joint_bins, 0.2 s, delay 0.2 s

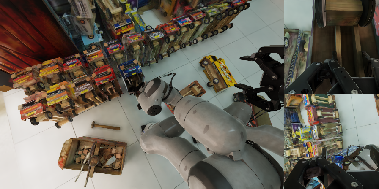R joints 38 -55 22 -113 -17 83 -44, 152 23 671, 66 -5 -75, -75 -9 -65, 75. L joints 21 -35 -21 -171 -148 176 130, 349 295 191, 70 16 -70, -28 96 -5, 43. Camera 47 344 931, 28 -11 -95, -16 -99 7

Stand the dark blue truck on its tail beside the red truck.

128 128 128 128 128 128 128 219 128 128 128 128 128 127 128 10
